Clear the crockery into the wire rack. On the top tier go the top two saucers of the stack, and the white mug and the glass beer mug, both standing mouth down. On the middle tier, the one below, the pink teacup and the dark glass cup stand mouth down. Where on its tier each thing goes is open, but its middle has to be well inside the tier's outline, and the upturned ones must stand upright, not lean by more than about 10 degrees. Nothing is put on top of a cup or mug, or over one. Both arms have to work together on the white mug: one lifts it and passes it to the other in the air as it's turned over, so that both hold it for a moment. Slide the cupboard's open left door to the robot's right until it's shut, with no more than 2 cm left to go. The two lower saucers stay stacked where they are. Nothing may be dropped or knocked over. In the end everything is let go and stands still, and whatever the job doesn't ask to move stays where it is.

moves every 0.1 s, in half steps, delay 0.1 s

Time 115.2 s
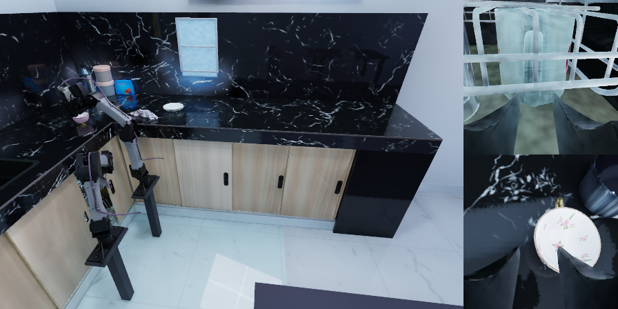C531 R261635595417536542537480591040 L273705537407534490513505401035

R450548519499500492500 L515506506500504494500
R455556515499498490500 L527502506500504494500
R462554513499498490500 L539494508502504493500
R470546510499498492500 L545484514507504496500
R479532505498498494500 L560470515514508497500
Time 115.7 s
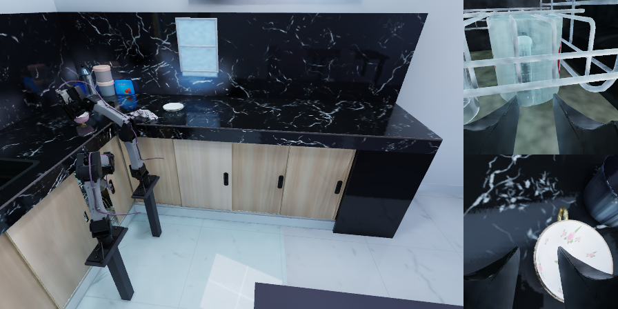C531 R254641598417536542537480591040 L277706535408537488512497401036

R487522505 L574462513516514499500
R489514504 L575458508516516499500
R489512504 L551466502515510499500
R491512503 L524486496508504499500
R491512503 L509500495
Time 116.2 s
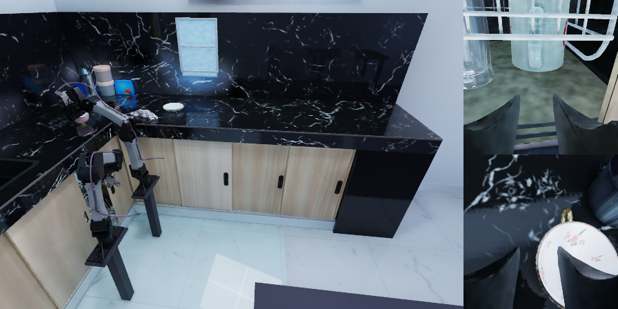C531 R254643598417537542537480591040 L288701538407537497505504400036

R491514503 L509502495
R491512503 L508500497
R492512503 L508500497
R492510503 L508498499
R494510500 L506498500
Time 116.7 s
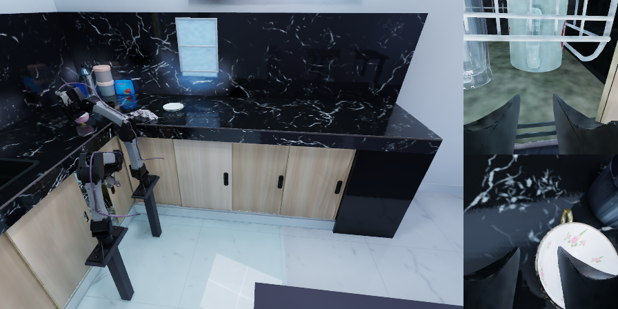C531 R253643598417538542537480591040 L289701537407537497505504400036

R496506499 L504498499
hold
hold
hold
hold
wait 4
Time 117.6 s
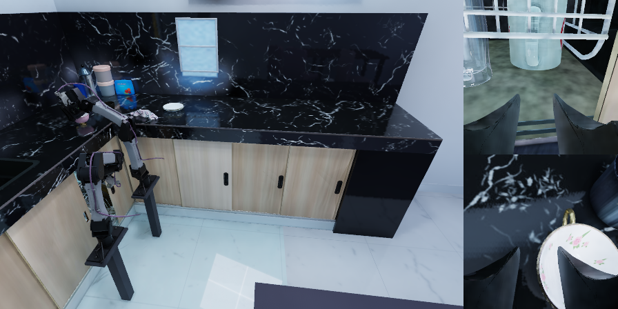C531 R253644599417538541536480591040 L289701537407537498504504400036

hold
hold
R500500500500500500460 L513494487504508499500
R501500502500500500460 L528486476510516499500
R500486500500500500481 L542478473510520499500
R502474499500500500491 L546476480506518498500
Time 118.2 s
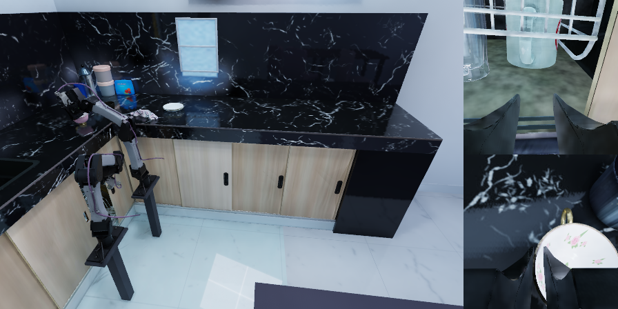C531 R253644599417538542536480591010 L292700533407538504500509400036

R508466497504502505491 L547486490502514499500
R515460493505502513491 L542496494500508500500
R521456493507502515491 L534498495
R525460494506502513491 L520498497
R533454493507502515491 L515492501509498501500
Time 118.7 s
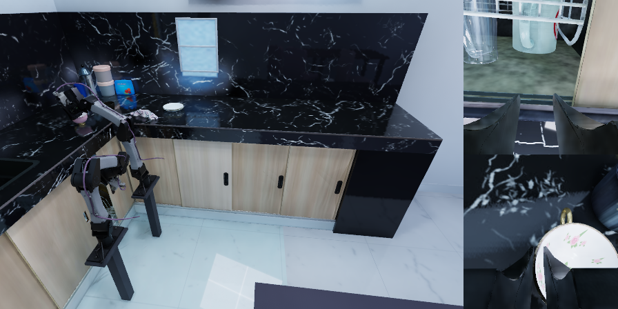C531 R251644598418539541536479591010 L302698530409539512491508401036

R534450495507502515491 L515488501509498501500
R535448492508504516491 L516486503507498502500
R536446494508504516491 L515484508510498503500
R536448494508504516491 L514480510511498502500
R537448496508504516491 L515478512512498504500
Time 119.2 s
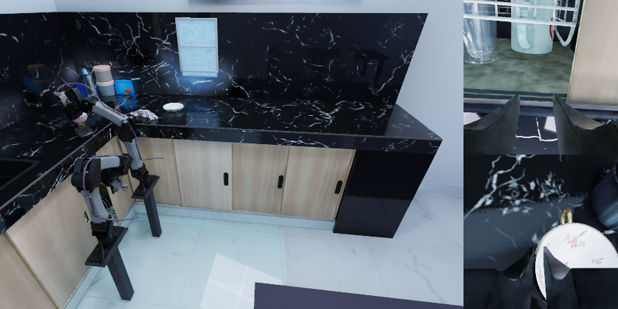C531 R252643597417536542536479591010 L305698529409540512490508401036

R534450495507504515491 L513480513512498504500
R533454497506504513491 L507482515512498504500
R529456499506504513491 L501484515508498504500
R529458499506502511491 L499484515506498504500
R529458499506502511491 L499484515506498504500
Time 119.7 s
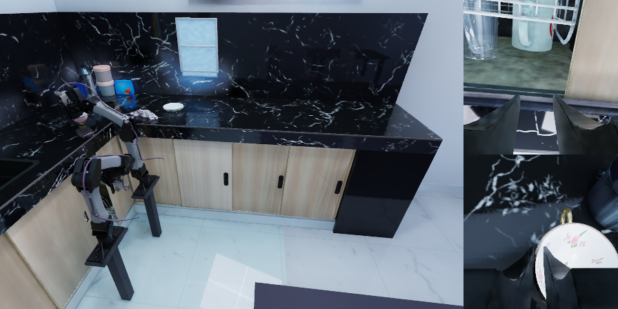C531 R253642597416534542537479590010 L307698528409540513491511401036

R529456499506502511491 L499484515506498504500
R527460497506502511491 L499490511
R517472501503502508491 L498498507
R506486500 L499500504
hold
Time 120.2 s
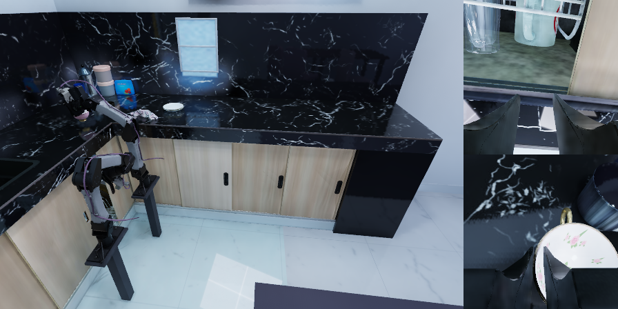C531 R257636597415529544539479590010 L307696530409538513491513401036

R494500502
R494500500
R496500499
R494504500
R494508500
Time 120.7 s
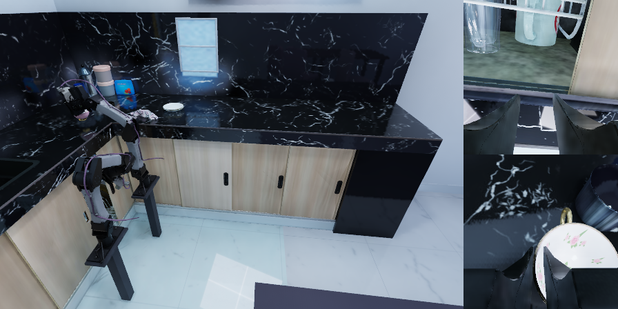C531 R257635597415528544539479589010 L307696530408538513491513401036

R494508500
R494506500
R497504499
hold
hold
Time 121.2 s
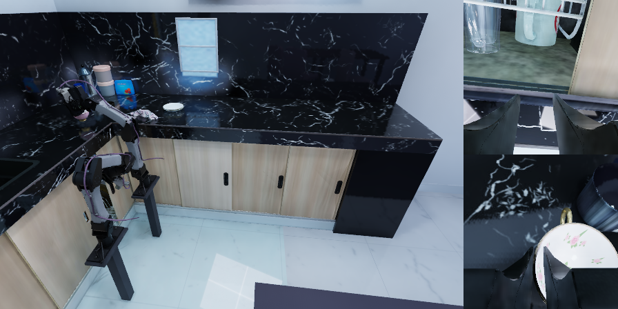C531 R257636597415529544539479590010 L307696530408538513491513401036

hold
R494496475488494508491 L496478499511500501500
R490494451475488515491 L493458498522498503500
R484492429464482519491 L490438495531496504509
R486488420456478521491 L488420489538496506509
R490484415452478521491 L487414486540496505505
R495480411450478521491 L485414480538494506500
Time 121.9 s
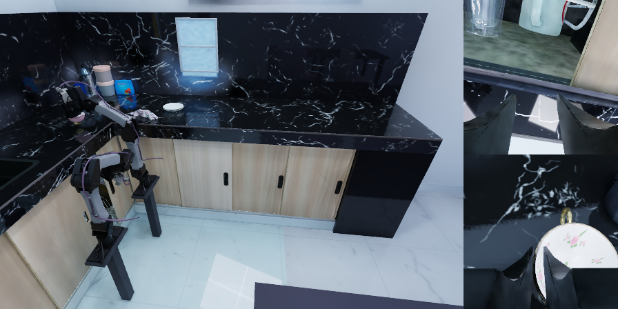C531 R254636588410530533533495594010 L307689531408535518492527404044

R501474409448478520491 L484416478534494507500
R505472410448476520491 L483418476534494507500
R512468409447476518491 L482418472534492507500
R517466408446476516491 L483418468534492507500
R522470408447476512491 L484418465534492507508
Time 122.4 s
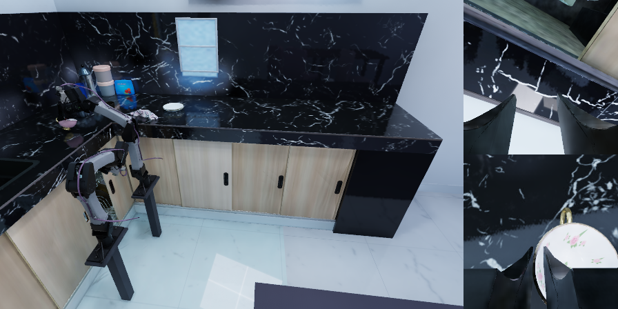C531 R251635570405528511519529594010 L304674528406526522494551414044

R522474408446476508491 L485420463534492507508
R524476409447476505491 L485420461534492506500
R527476411446476502491 L486422458534492506500
R532478413445474500491 L485424456534492506500
R534478414446474497491 L486426454534490506500
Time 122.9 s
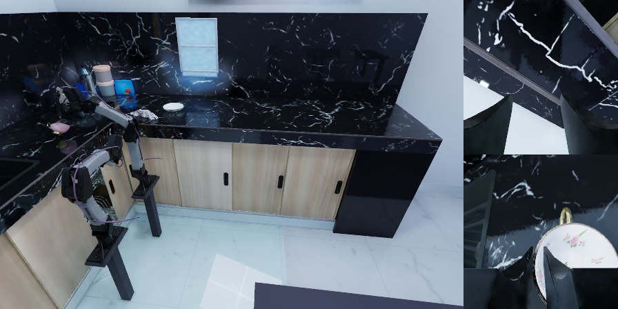C531 R253632554404527490507557582010 L302660523404518523496570429052

R541478414446474495491 L487428449534490506500
R541482414446474491491 L487428449535490505500
R542486418447474486491 L488430447535492503507
R543488420448474484491 L488432445533492504507
R545490421449474481491 L488434445535492503500
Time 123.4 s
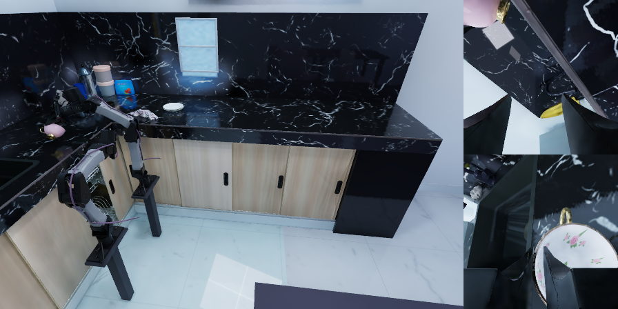C531 R257629541408525471501577564010 L301649516403511521497584445057

R548490424451474479491 L487436443533492504500
R551488428450474477491 L488440445533492504500
R555488431451474474491 L488444447532494502500
R545490451464480481491 L491460461520496502500
R544490455468482481491 L492468469520498502509
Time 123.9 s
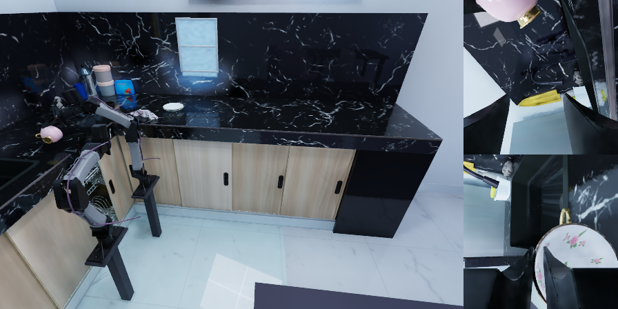C531 R263627528416525452504591541010 L299638508402505518498594465058

R542492461470484481491 L490472476520500502509
R543494460470482481491 L490474476518502502505
R537496471478486484491 L492480482513504502500
R534496476480488486491 L492484490510506503500
R533496478483488487491 L491490499507506502500
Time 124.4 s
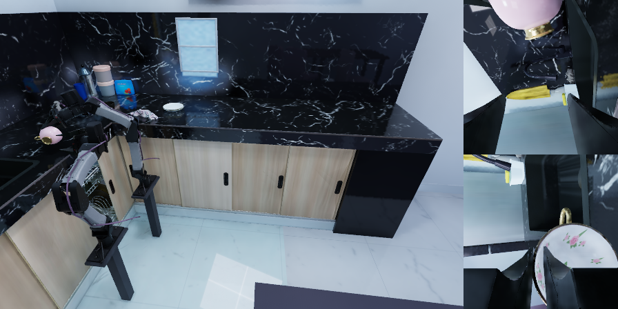C531 R267626521422524442510596527010 L297633503401501516498598479067

R533496478483488487491 L491494503505508503500
R533498478483488487491 L491496505505510503500
R533498478483488487491 L492496507505510503500
R533498480485488486491 L492498507505510503500
R530496483486490490491 L494500506503510503500
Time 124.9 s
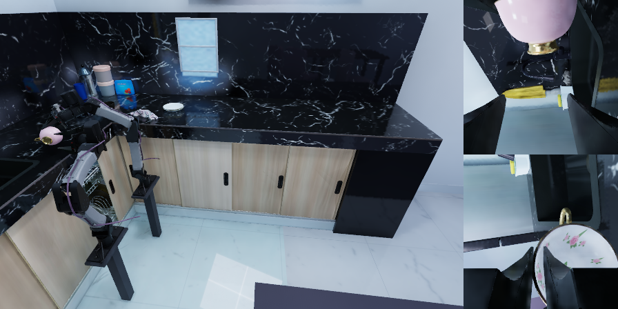C531 R270625518426524437515597520010 L296631504401500516497599485067

R525498487489492493491 L496504506501510502500
R523500492492494494491 L496506506496508501500
R520498495494494496491 L496508506496508501500
R520498495495494497491 L497508505496508501500
R520498495495494497491 L499508504496506501500
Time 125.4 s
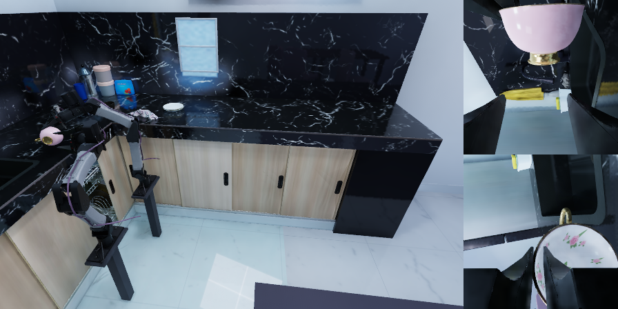C531 R271625516428524435517597517010 L296631504402499518496599487067

R516500497 L499504503
R509498497
hold
hold
hold
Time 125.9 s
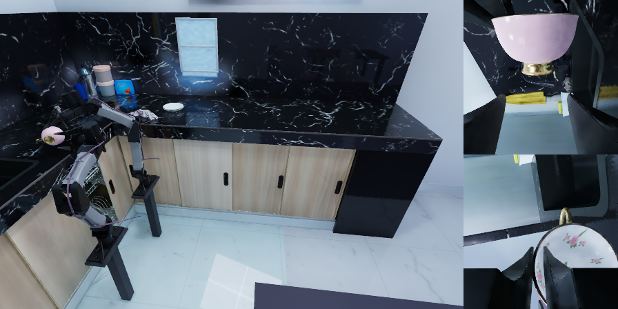C531 R274625516430524433518597516010 L295632505402499521496599485067

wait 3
L482500502502502499500
L463500504504502501500
L469500508504504501500
L472502516506508500500
L473504520506510500500
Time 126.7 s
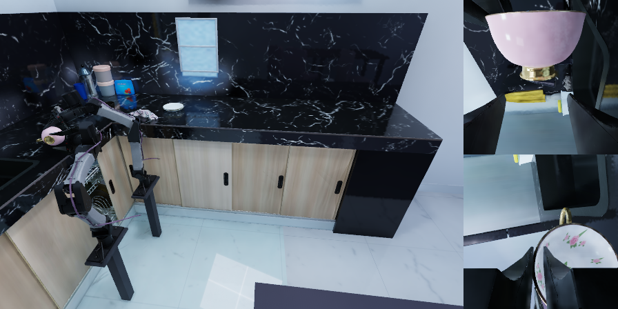C531 R274625516430524433518597516010 L291631503402498519495599486067

L471506520506508498500
L478508522504508499500
L481508524504508499500
L482506521504506499500
L482504521
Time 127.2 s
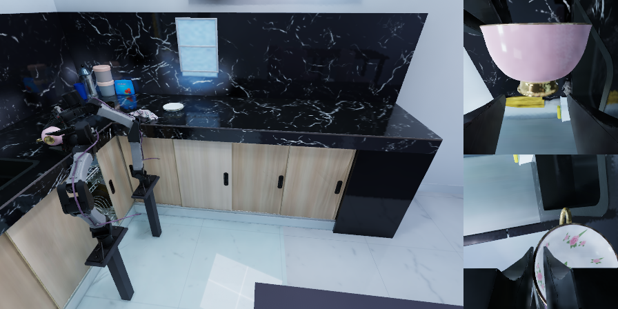C531 R274625516430524433518597516010 L286631504402497521494599488067

L486504520
L487502517
L488498515
L489498512
L492496513
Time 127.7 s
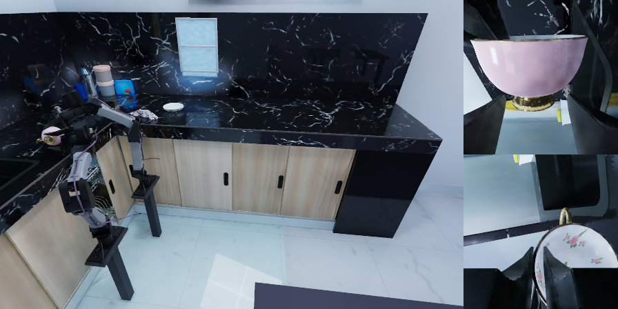C531 R274625516430524433518597516010 L283633505403498522495599487067

L495494510506502498500
L497494510506502498500
L498492507506502500500
L497490505506502500500
L497490505506502500460
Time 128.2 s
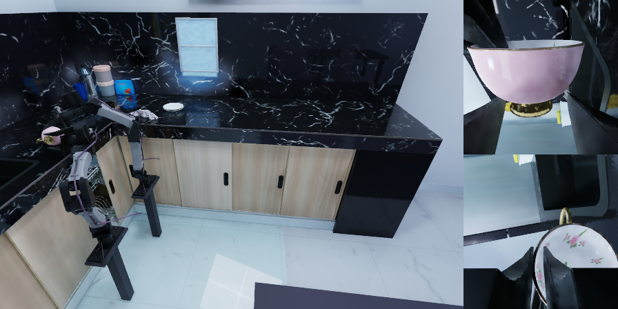C531 R274625516430524433518597516010 L282633506403498523495599487067

L499490504506502500460
L501492502504500501460
L501494502504500499460
L501494502504500499460
L501494502504500501460
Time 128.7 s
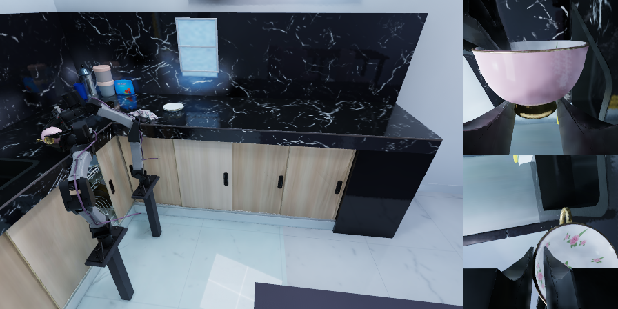C531 R273625516430524433518597516009 L282633506403498523495599487042

L501496502
L501496502
L501496502
hold
hold
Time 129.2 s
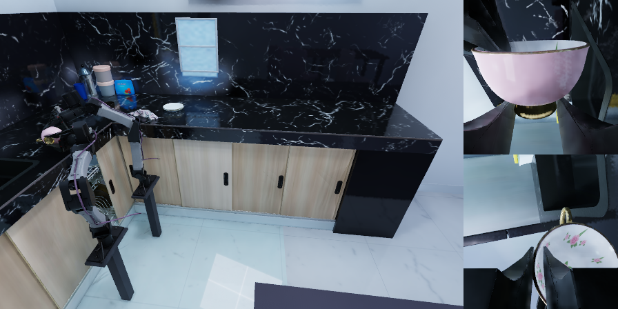C531 R273625516430524433518597516009 L282632507403498522496599488042

hold
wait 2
R500500500500500500527
R500500500500500500527
R500502500502500499520
L503502495494498500490
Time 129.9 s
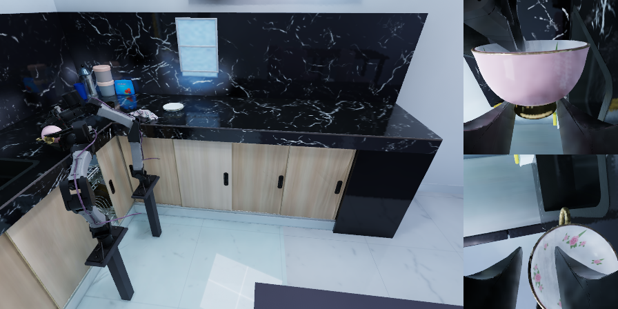C531 R273625516430523433518597515035 L282632507403497524495600492042

L502502493494498500490
L502502493494498500490
R503498516 L502502493494498500490
R504496530 L502502493494498500490
R505494540 L502500493
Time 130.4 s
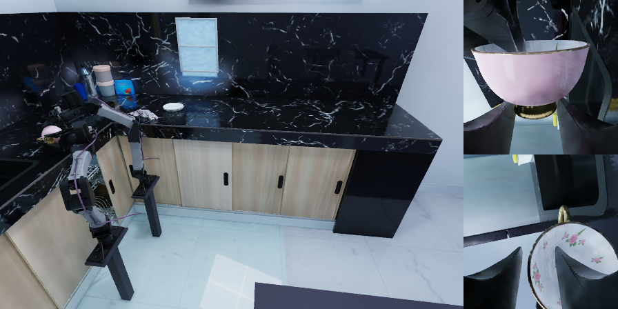C531 R274625517430525433519597515035 L282632507403497524495599491042

R507490546 L500500494
R513488544500498506500 L501500496
R517486543500496506500
R501496552508504510508 L520504516494510500490
R483506561517512513508 L542506536488520502490
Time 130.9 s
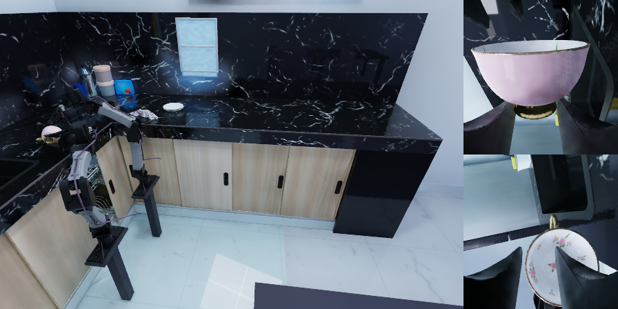C531 R272626526429525434521597515037 L282632507403498524495599489042

R477508556520514514500 L548506543486524503490
R471514563524518515500 L552512548482528504490
R461522572528522514500 L556522553476530504490
R461524570527522510500 L553526552476528504490
R458530576528524507508 L555534555474528505490
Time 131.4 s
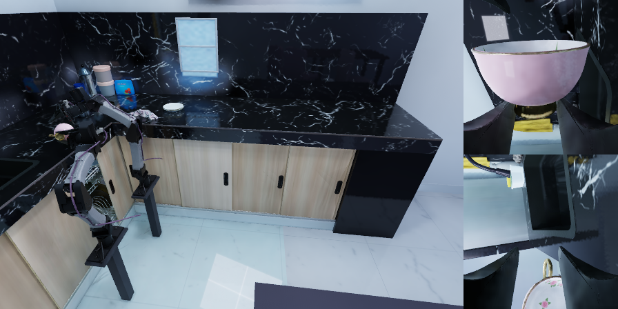C531 R268628539421527445515596525042 L294631515409498542490598482042

R454532583532526506508 L560540558473530507490
R457530580530524507500 L556540553475528506490
R461530583532524506500 L556546553471528508490
R466530587532526506500 L558552554469528508490
R469528584531524504500 L556554553471526508490
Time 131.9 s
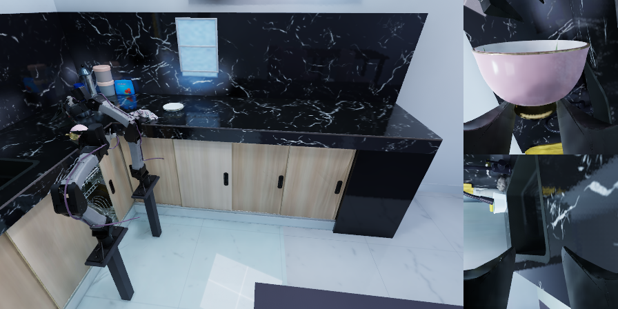C531 R262632553413531461515591539050 L305636523418502557481594470042

R473528587530524502508 L552564552468522507490
R476530592532524500508 L549574551467518507490
R479528587532524500500 L545576550467516509490
R487524591534524501500 L538586548465510510490
R491522598536524500500 L533594546461508511490
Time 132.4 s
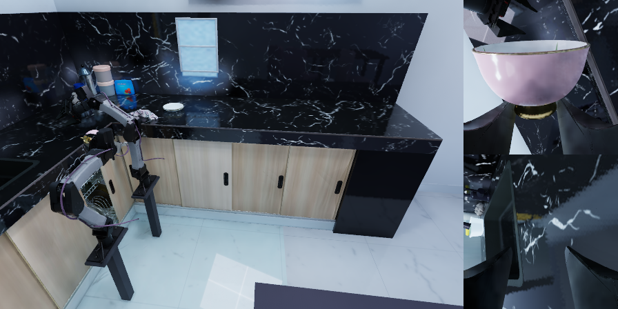C531 R259636567409535479520583551057 L315645531425509566473587458042

R494520589532522500500 L527584537467504509490
R499520589533522497508 L521590531465500510490
R504520594534524495508 L515596526465498510490
R506516587530522496500 L512592521467496509490
R511512587530522496500 L508598518464494512490
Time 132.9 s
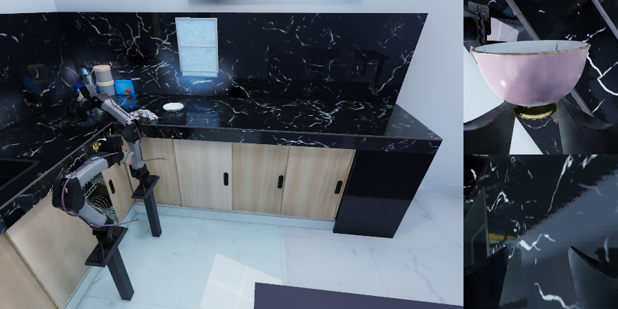C531 R260639581407537495526574562064 L319658536427517566468576444042

R515512588532522495500 L506600513465492514490
R516510585532522493500 L503600509465490514490
R525508587533524493507 L500602506463488515490
R531504591535524492507 L496602499462486517490
R530502583532522493505 L492594496465486516490
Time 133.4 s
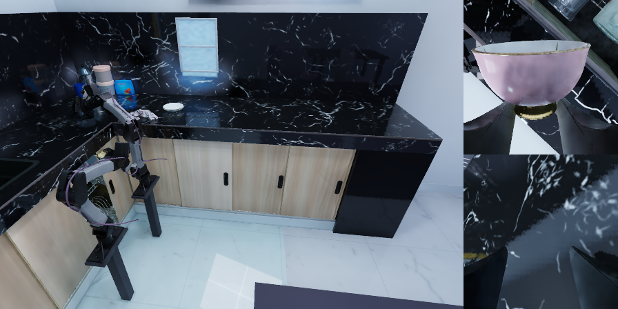C531 R263640596409539513536561570069 L320674539423525559465561429042

R538500582533522491500 L490596489464486519490
R547496583535524490500 L486598484464484519490
R546494573531522492500 L483586482468484519490
R552488573533522491507 L480586477467482520490
R560486572534524488507 L476586472465480522490
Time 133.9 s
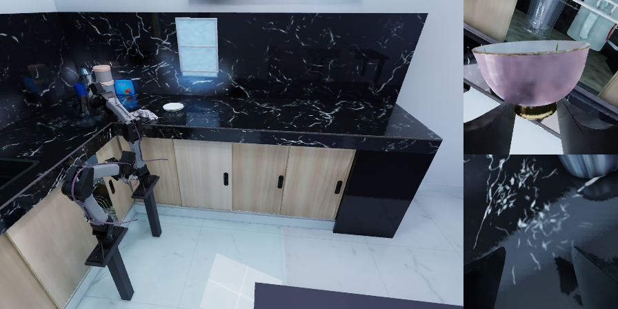C531 R269642612414540532549545575074 L318692539417530548465539415042

R557484563531522492500 L476576472471482520490
R560480558531520492500 L469578464472478522490
R564480557530520490500 L465578459473476526490
R557484550526520489500 L466570461475476525490
R557486550525520487508 L462572456479472526490
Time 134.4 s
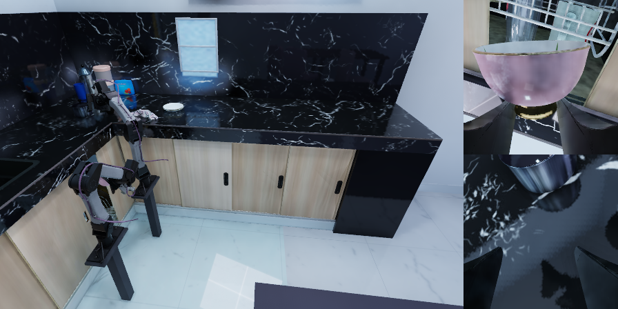C531 R277641622421539546559531575078 L315705536411528536469520407042

R562484551525520487508 L459568453488468527490
R557480542524518490505 L466556455494472525490
R559478537524518490500 L468546456504472524490
R560478534524518490500 L472532461512474521490
R560480533520518491500 L473530463512476521490
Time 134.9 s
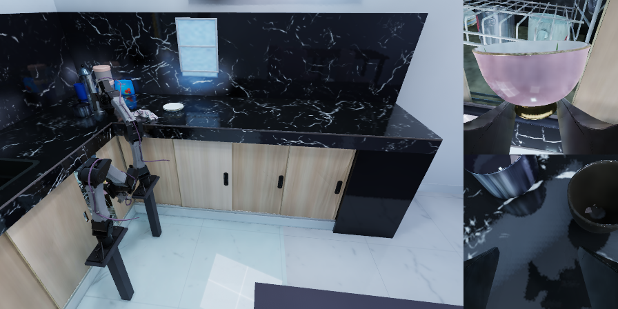C531 R285640630428539557567517572085 L309717532404521521481512403042

R554484528518516490500 L478522467513480519490
R547488526516514490500 L485516467508484516490
R542490524514514491500 L487516468503486516490
R540488518512512492500 L490514470503488514490
R537488515511512494500 L490514470500488513490
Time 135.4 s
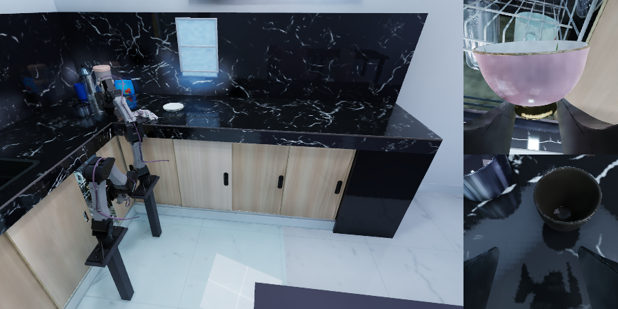C531 R292639635434538565572507569085 L306720530402514515488521403042

R537486515511512494500 L490516470498488513490
R536484513511512496500 L490516472500488513490
R536484513511512496500 L491514473500488513490
R531486511509510497500 L494510475501490510490
R526488508506508498500 L495506479501492510490
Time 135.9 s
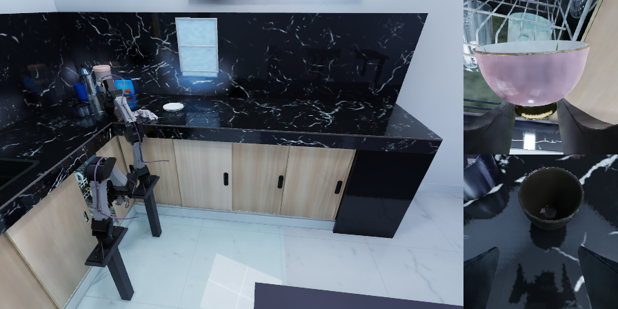C531 R295639637437537568574502567085 L305722529401512512491521403042

R521490506506508498500 L496502482503492509490
R518490504504506501500 L497500484501494510490
R516490505504506501500 L497500484501494510490
R516490503504506501500 L497500486499494509490
R513492502504506501500 L497504486494496506490
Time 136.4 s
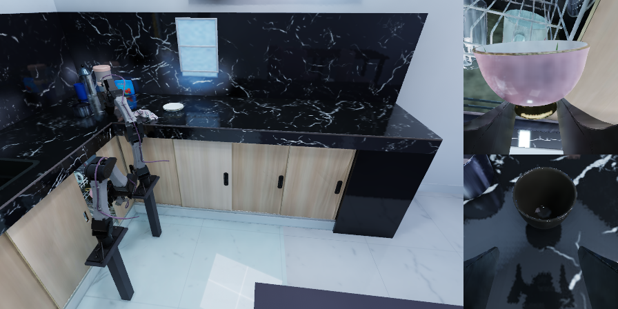C531 R297638638439537570575500566085 L304722527401509509493524403042

R511492501 L499504490495498504490
R507496502 L500502494
R501502504 L499502496
R499504504
R497506503
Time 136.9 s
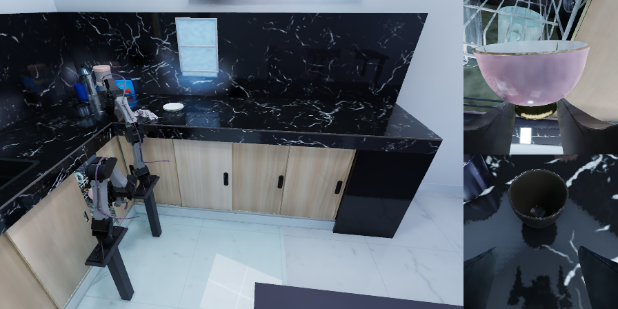C531 R298636638440535572577500564085 L304722526401507508494524403042

R496506501
R498506501
R496508501
R496508501
R498508501
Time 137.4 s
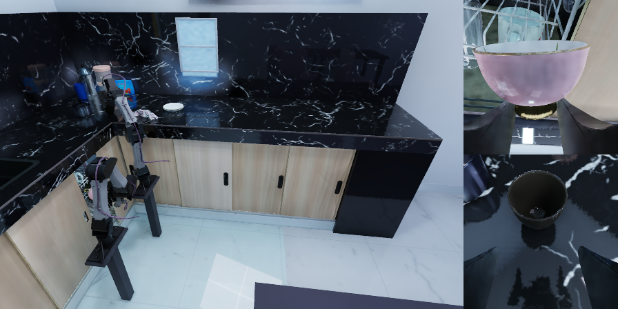C531 R298636638440535572577499564085 L304723526401507508494521403042

R498506501
hold
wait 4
L493508504501498496490
L488514508501498496490
L482520517504496494490
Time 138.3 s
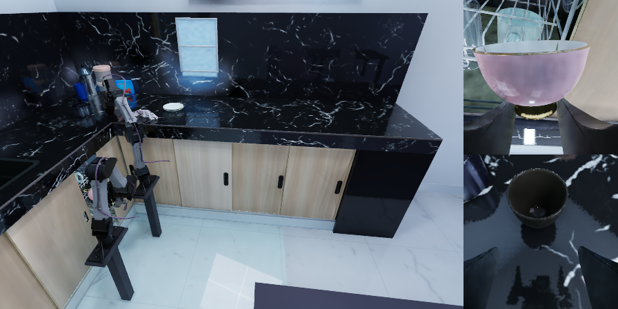C531 R298637638440536572577499564085 L303723526401507507494520402042

L481522524504496492490
L479522524500496494490
L478518529504496492490
L476516529503494495490
L474516530503494495490
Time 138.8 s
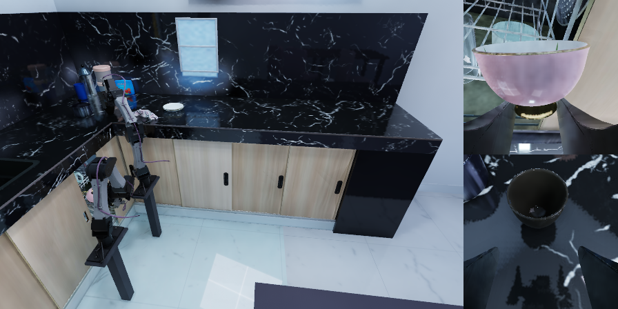C531 R298637638440536572577499564086 L298727527401511502500522403042

L471516527503494495490
L467518526503494495490
L457522529504490494490
L447526531503488495490
L438528529507488496490
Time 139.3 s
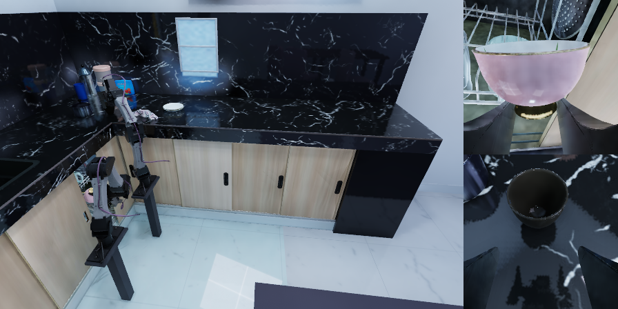C531 R298637638440536572577499564086 L291731529401513496507524403042

L435528526507488496490
L432530525501488496490
L432530525503488495490
L436528522504490494490
L437526519507492496490
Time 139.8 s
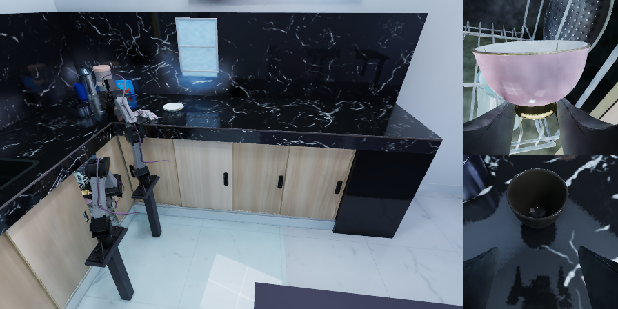C531 R298637638440536572577499564086 L277736531402514484519528406042

L443522517508492499490
L446520516506494498490
L455516515506494498490
L459512516508496499490
L463506517514496504490
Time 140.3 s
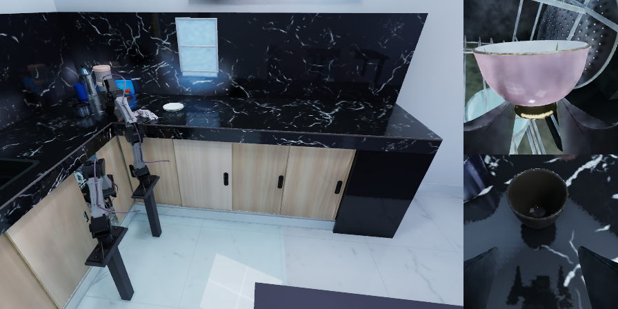C531 R298637638440536572577499564086 L265740530404515477527533410042

L465504516515496506490
L470500519515496508490
L475496521518496509490
L484496522518496511490
L492496520521496512490
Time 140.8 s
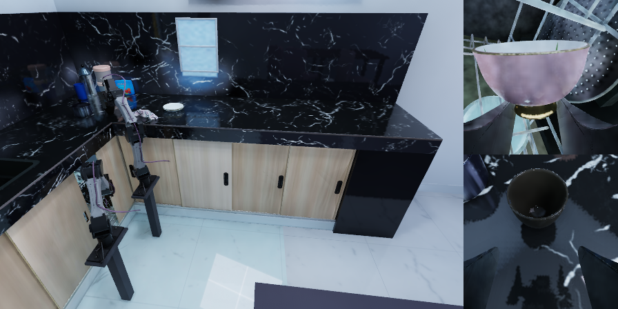C531 R298637638440536572577499564086 L260740531404512475528546416042

L497498516519496513490
L498500513519496513490
L499500515516496509490
L498502518515498508490
L494500521520500510490
